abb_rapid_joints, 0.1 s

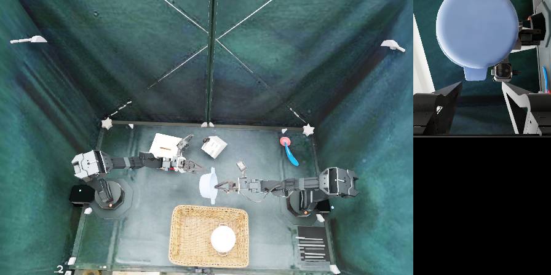R joints -10 -11 56 -13 -39 90, 23 -48 176, -1 99 -11, -17 11 98, 4. L joints 26 1 44 39 -63 -105, 88 16 223, -15 -97 17, 18 -20 -96, 54. Camera -281 14 1317, 43 -1 -90, 4 -100 2
T_ROB_R: MoveAbsJ [-10.0,-10.7,56.0,-13.2,-39.0,89.8], vmax, fine, tool0;
T_ROB_R: g_MoveTo 4.2;
T_ROB_L: MoveAbsJ [25.7,0.7,44.3,38.9,-62.7,-104.6], vmax, fine, tool0;
T_ROB_L: g_MoveTo 54.4;

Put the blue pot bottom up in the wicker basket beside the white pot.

T_ROB_R: MoveAbsJ [-10.1,-10.5,55.9,-13.2,-39.9,89.8], vmax, fine, tool0;
T_ROB_R: g_MoveTo 0.0;
T_ROB_L: MoveAbsJ [25.8,2.6,42.9,38.3,-66.3,-104.8], vmax, fine, tool0;
T_ROB_L: g_MoveTo 54.7;
